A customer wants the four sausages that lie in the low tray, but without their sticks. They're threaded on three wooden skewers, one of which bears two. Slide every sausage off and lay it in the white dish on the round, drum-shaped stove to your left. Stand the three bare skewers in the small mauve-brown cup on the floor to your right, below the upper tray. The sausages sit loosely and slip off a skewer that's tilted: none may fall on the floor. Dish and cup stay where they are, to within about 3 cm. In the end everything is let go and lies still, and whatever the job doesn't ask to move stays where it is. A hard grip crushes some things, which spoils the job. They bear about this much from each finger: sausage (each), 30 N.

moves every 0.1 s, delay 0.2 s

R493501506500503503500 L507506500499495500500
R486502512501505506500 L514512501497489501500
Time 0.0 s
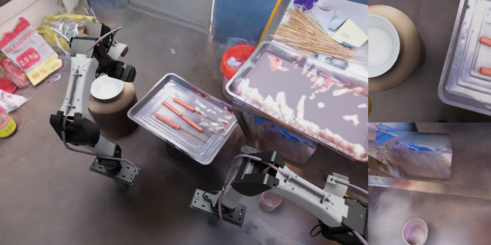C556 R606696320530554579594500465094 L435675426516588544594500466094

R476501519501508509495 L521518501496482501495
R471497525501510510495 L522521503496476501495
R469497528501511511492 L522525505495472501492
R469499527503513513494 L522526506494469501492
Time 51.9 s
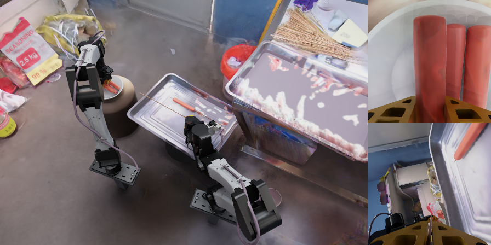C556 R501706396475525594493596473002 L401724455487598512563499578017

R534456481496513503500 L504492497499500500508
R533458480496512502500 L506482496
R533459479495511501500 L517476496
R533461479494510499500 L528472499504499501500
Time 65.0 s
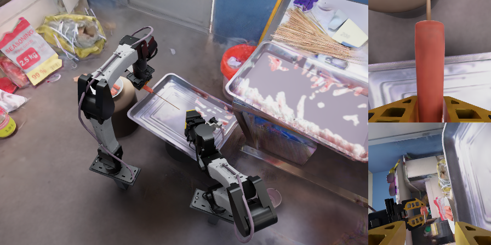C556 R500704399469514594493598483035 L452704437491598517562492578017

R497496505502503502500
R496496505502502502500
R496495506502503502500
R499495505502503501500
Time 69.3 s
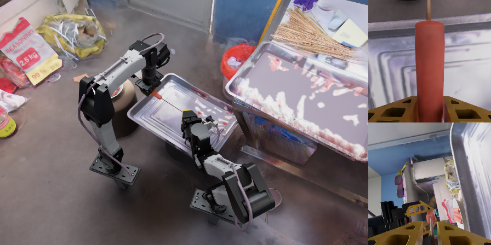C556 R497703401471510595488598486008 L461704428491598517562492578017

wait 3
L492500506
R500501500500500500506 L485500512
L476500520
L469500525
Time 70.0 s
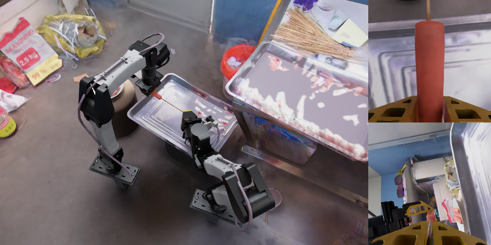C556 R497703401471510595489598487002 L461704428490598517562492578017

L467500528
L469500531500503500500
L471500534500504499500
R502501500 L471501536500504499500
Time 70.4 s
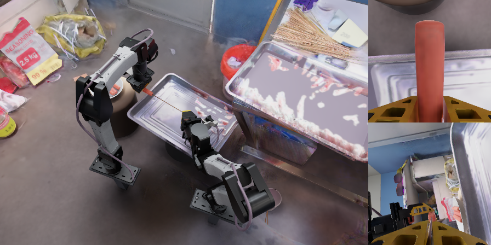C556 R496703401470510595489598487002 L450704433489598516559494580017

L472502536500505499500
L473502536500505499500
L473502536501505498500
L472502536501504498500
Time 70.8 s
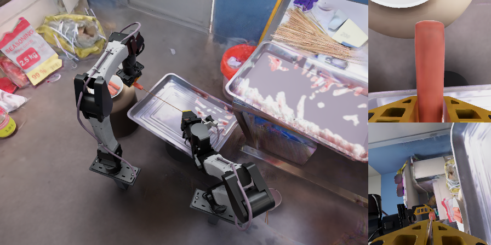C556 R496703401471509595489599487002 L439704441489598515559495580017

L470504533500504498500
L469507531500504498500
L468513522499504499500
L468516515500504499500
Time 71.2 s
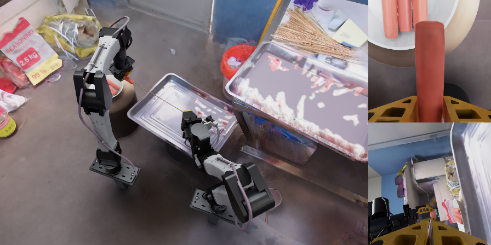C556 R497703401472510595488598487002 L428704450488598515560495580017

L467520509499504499500
L466526501496504499500
L466526498496504499500
L469523499497504499500
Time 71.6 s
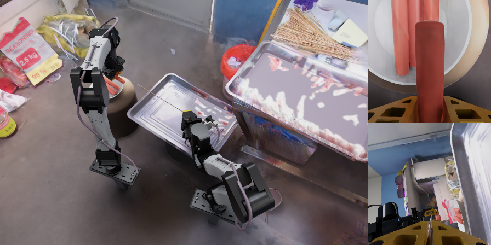C556 R497703401472510595488598487002 L416708453487598515560496580017

L479517500498504499500
L483514501499503498500
L484513501499503498500
L483513501
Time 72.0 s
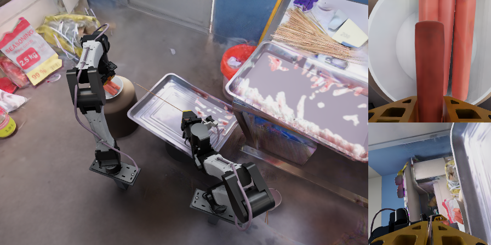C556 R497703401472510595488598487002 L407714452486598512561499579017

L485512502
L490510502
L492510502
L492510503500502498500
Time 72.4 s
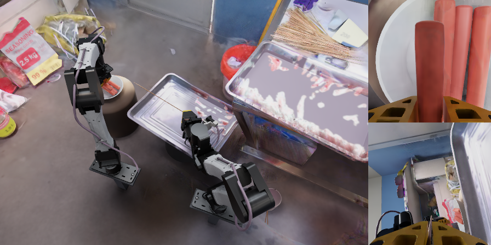C556 R497703401472510595488598487002 L402717451486598511561500579017

L492509503
L491509503
L491509502499501498500
L493508503
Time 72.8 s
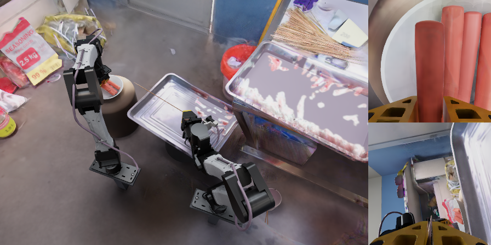C556 R497703401472510595488598487002 L400718450485598511562500578017

L496508503
L498508504
L498508504
L498508504
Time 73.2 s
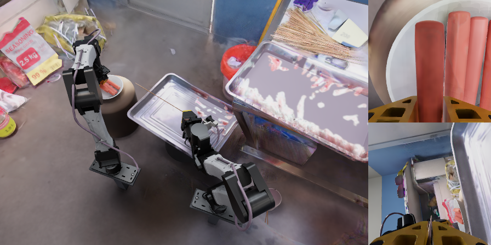C556 R497703401472509595488598487002 L398718450485598511562501578017

L498508504
L498507504
L499506503
L500502503
L500499502
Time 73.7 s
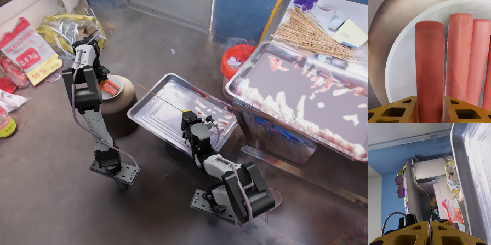C556 R497703401472509595488598487002 L398720450486599510563501578017

L500499502
L500499502
L500499501
L500498501
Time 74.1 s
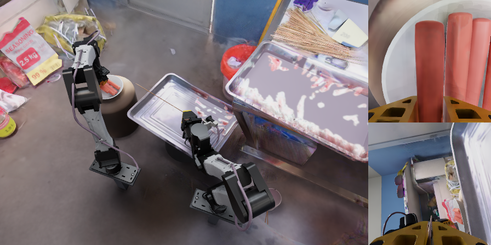C556 R497703401472510595488598487002 L398721451488599510563500578017

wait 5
R509498495496500500500 L501504500
R517496490493501500500 L502509498
R525485485493502502500 L503512497
R527478482493502505500 L504515491
R527471482493503506500 L504511492498499500514
R525463483495503507500 L504507492498500500514
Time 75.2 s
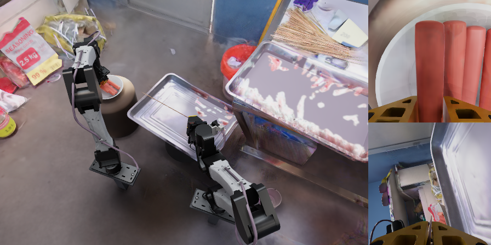C556 R504708395475525594493596472002 L397722452487598513563498578017

R525462482495503507500 L504496492498500500509
R524464480495503506500 L504486492
R523464479495504505500 L508474493499500500509
R523464479495504503500 L511463497502500501509
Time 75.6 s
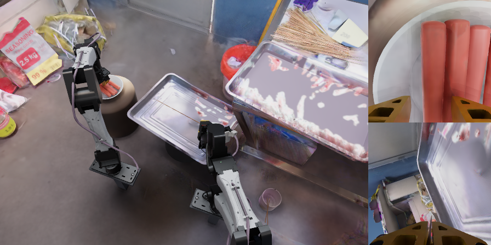C556 R516705387481539590488590458002 L398723451487599511563499578030

R524464480495504500500 L515460497503499501517
R524465481495504498500 L520460495503500501513
R524465481495503496500 L519464495504499501514
R525465482495503495500 L516467496504499502509
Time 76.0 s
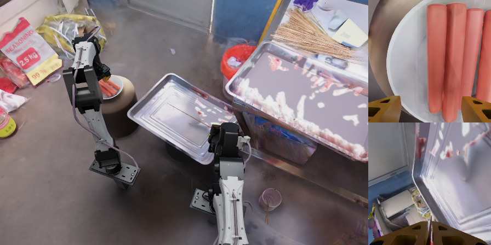C556 R526699378489551585482583448002 L400715449488599508563501578049

R526467484494502494500 L510476496504499502500
R526468485494502493500 L506483497504499502500
R526468486494501493500 L502488496503499502500
R527469486495500492500 L502489495
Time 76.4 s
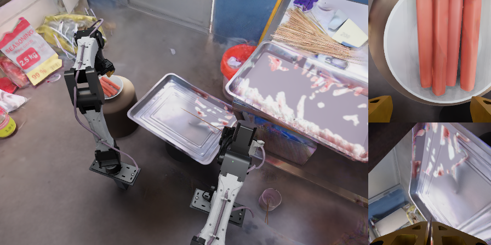C556 R536693369499562578478576439002 L405708449489599509563500578060

R529470486496500492500 L502489495
R530471486496499492500 L502489495
R530473486498498491500 L501491496
R532474485499498490500 L501495497
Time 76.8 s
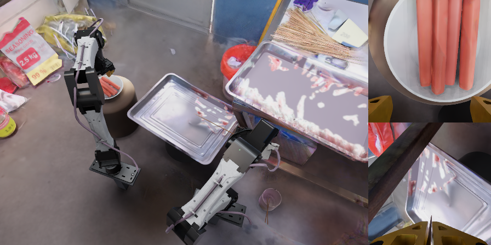C556 R546687361508571570474569433002 L405707449488599510562499578060

R532477483500498489500 L500500498
R532478482500498488500
R532482480501498487500
R533484479501499486500 L500502499
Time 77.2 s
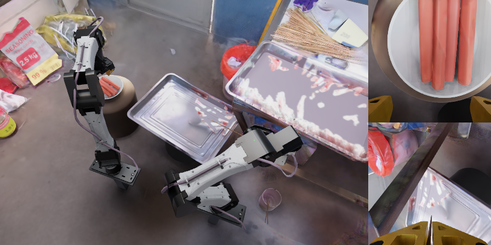C556 R556682354515575565471566431002 L405705449487598512562499578060

R532488477500498484500
R531491476499498483500
R528497474497498482500
R527502473496497483500
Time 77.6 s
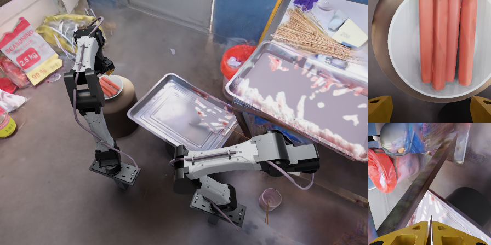C556 R567681345526574562473567431002 L405705449486598512562499578060

R525510473494496484500
R524517473493495485500
R521521473492495486500
R520522473492495487500
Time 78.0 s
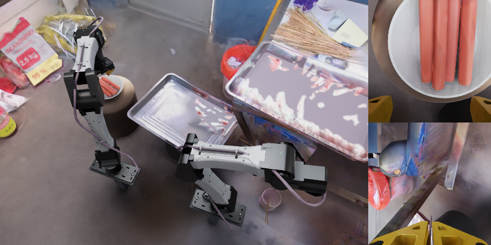C556 R575684335538573557482566427002 L405705449486598512562499578060

R519524473492495488500
R518525473492495488500
R516526473492496488500
R515526474492496488500
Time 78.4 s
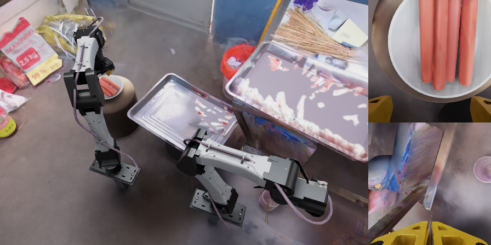C556 R581692325547573549491560420002 L405705448487598512562499578060

R514527474492496488500
R513525477493496489500
R510518485496496493500
R508514488497496494500
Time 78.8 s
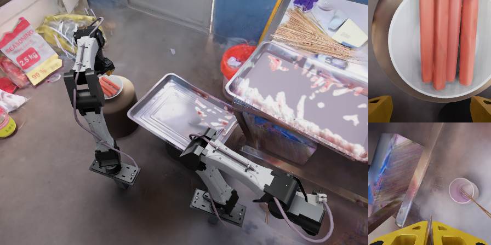C556 R586702315556572542500551414002 L405705448487598512562499578060

R508512488497497493500
R508513488498498494500
R507511490499498495500
R505508493500498496500
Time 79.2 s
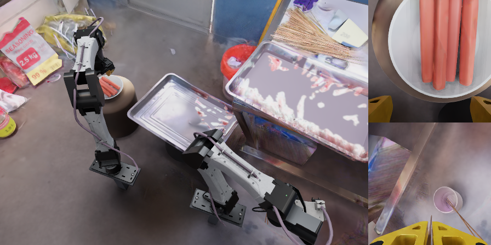C556 R588707310560570538505544410002 L405705448487598512562499578060

R505506494500499496500
R505505495501499496500
R505505495501499497500
R504506495501499497500
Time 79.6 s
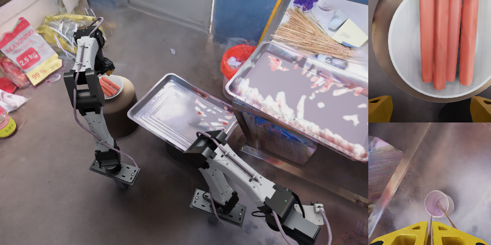C556 R589710307562569536508540409002 L405705448487598512562499578060

R504506494501500497500
R504505496501500497500
R504502498502500498500
R503500499503500499500
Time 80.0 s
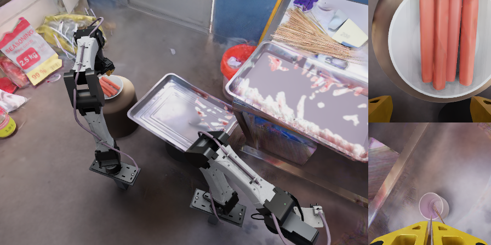C556 R590713305564569535510538408002 L405705448487598512562499578060

R503500499503500499500
R503499499503500499500
R503499500503500499500
R503499500
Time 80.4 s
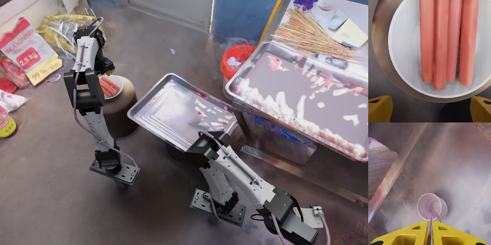C556 R590713305564569535510538408002 L405705448487598512562499578060

R502498499
hold
hold
hold
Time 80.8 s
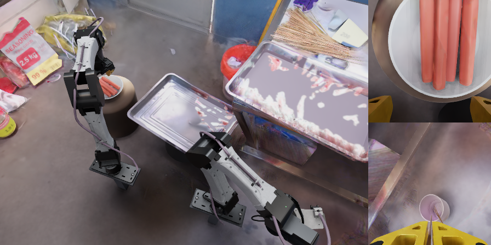C556 R591713305564567537510540409002 L405705448487598512562499578060

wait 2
R504507501
R508514503
R507527509
R503538515504500504500
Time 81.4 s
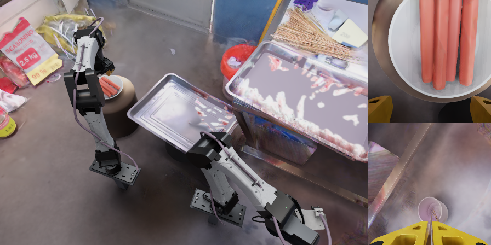C556 R592713304566566535511538408002 L405705448487598512562499578060

R499542517504501505500
R497543517503502506500
R496543517503502506500
R496543516503502506500
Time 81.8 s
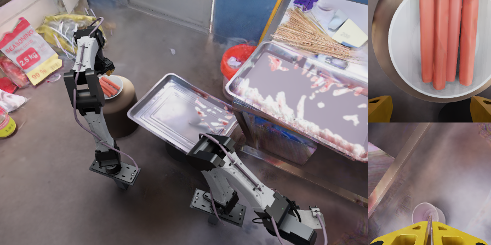C556 R595723306568564536514537408002 L405705448487598512562499578060

R495539514503502507500
R494534513502502507500
R494526510501502505500
R494520508501502505500
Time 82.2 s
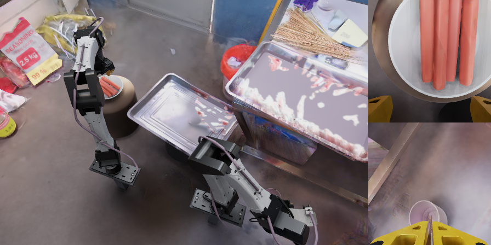C556 R596734310567565537514538409002 L405705448487598512562499578060

R495514506501502505539
R496510504501501504539
R496508503500501504520
R496508504500501503500
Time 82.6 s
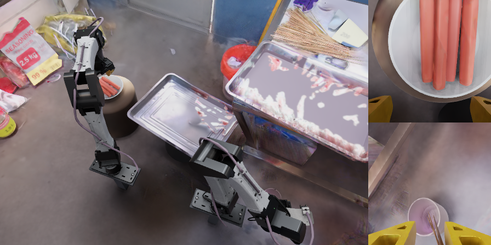C556 R595738312566565537512539409030 L405705448487598512562499578060

R496507503500501503500
R496507504500501503500
R496497501
R497486498
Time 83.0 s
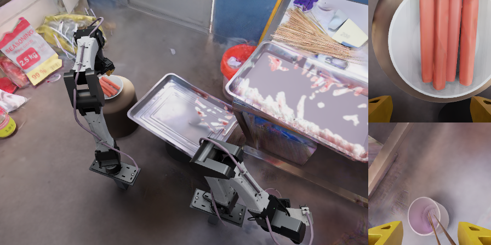C556 R595739312566566537511539409040 L405705448487598512562499578060

R500471493499500500511
R508457487497500495511
R512450483495500492511
R510451484496499492507
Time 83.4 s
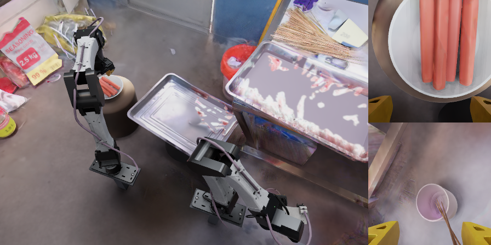C556 R591737314560570539507544411048 L405705448487598512562499578060

R508457487496499493507
R508462489496498493500
R507472492496498493500
R507479493497499493500
